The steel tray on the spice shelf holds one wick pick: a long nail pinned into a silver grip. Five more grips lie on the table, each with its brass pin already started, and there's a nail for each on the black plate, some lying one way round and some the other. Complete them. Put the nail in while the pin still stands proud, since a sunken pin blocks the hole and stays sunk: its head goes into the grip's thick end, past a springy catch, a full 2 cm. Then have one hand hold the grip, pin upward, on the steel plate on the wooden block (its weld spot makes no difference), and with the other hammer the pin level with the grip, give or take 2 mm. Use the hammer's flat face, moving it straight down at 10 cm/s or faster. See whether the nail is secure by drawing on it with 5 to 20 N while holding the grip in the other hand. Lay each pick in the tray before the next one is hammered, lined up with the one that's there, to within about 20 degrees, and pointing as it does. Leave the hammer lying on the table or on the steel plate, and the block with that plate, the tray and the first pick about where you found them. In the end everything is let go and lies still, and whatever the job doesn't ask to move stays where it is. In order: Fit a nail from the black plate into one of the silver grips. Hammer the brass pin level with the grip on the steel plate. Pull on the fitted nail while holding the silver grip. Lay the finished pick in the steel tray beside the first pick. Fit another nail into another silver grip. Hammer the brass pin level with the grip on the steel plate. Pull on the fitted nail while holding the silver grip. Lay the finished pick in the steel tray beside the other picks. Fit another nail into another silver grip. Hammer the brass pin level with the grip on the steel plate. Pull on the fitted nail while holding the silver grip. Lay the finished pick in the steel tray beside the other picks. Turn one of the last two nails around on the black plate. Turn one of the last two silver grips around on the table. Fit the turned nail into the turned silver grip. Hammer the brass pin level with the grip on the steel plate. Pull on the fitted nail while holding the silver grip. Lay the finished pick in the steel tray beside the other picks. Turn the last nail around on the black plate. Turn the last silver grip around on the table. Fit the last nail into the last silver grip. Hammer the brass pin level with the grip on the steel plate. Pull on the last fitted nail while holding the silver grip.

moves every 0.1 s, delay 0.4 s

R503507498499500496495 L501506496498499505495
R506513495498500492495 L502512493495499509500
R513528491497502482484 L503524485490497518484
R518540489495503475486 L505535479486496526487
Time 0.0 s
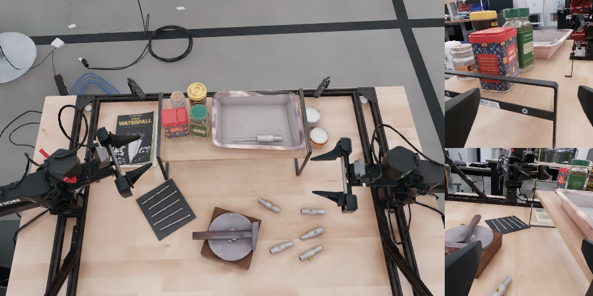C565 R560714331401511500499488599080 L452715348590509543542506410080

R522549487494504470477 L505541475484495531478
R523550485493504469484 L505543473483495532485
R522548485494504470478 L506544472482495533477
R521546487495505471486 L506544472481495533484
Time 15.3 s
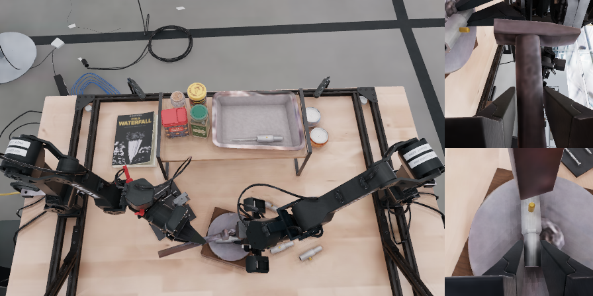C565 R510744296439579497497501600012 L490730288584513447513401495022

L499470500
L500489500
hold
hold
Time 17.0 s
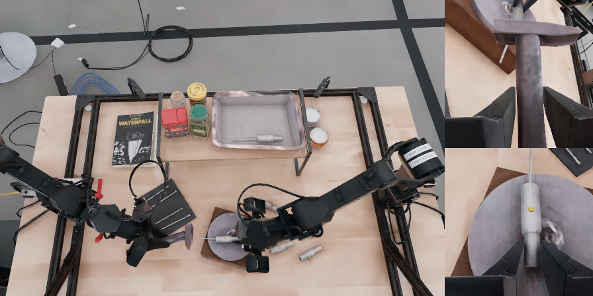C565 R510744296439579497497501600012 L465741292582553478512446417022

R498482500 L497525500513505506490
R499486499 L499518499505503503490
R499493499 L500511500
R499496500 L500507501
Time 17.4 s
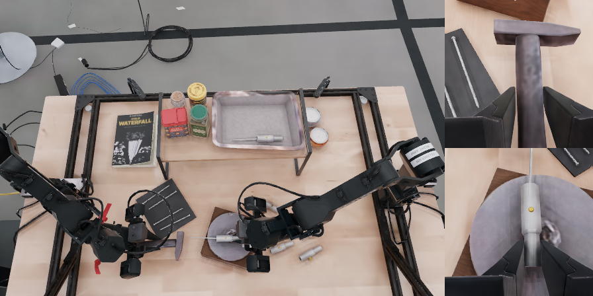C565 R511742297440580498497501600012 L458754293569573497503493400022

R498498500 L500504501500500500516
R498498500 L500502500500500500516
R499497499 L499501501500500500513
R499498499 L499502502
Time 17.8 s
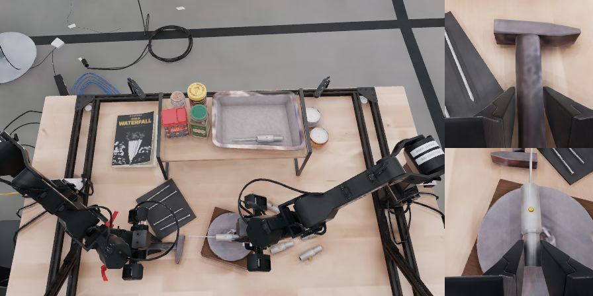C565 R511738296440580497497501600012 L458760293566576500499500400022

R499498500 L498503502
L499502501
L498502501
L499501501
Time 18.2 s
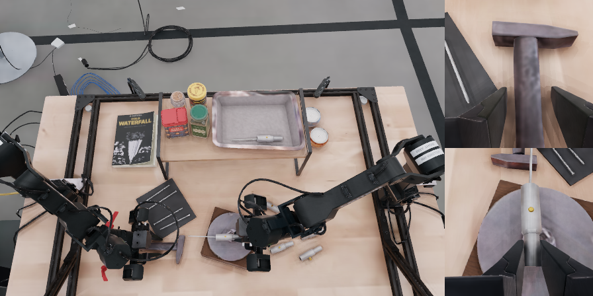C565 R510738296440580497497501600012 L458760293566575499499500400035

hold
hold
L499496501
L500491501
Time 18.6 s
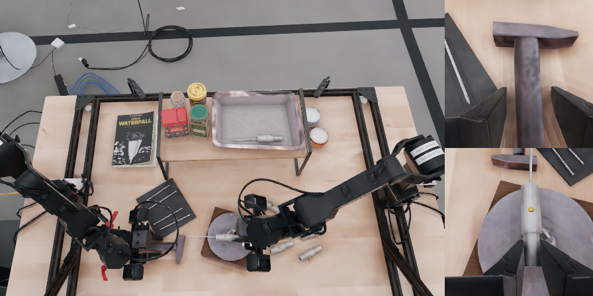C565 R510738296440580497497501600012 L459760293567575499499500400035

L508479500
L516470500500499499500
L525467501500499499496
L532466502500498499500
L537466502499498500493
L537468502499499500495
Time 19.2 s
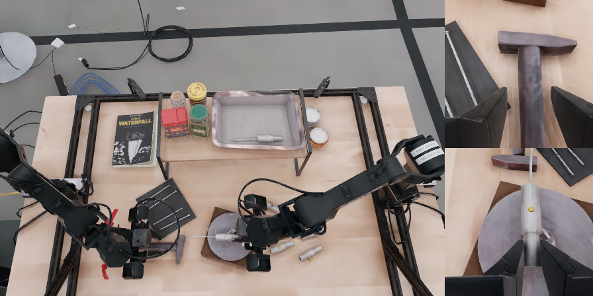C565 R510737296440580497497501600012 L460756294565576500499501400035

L535475501500499500494
L534480500
L527494500
L522504500
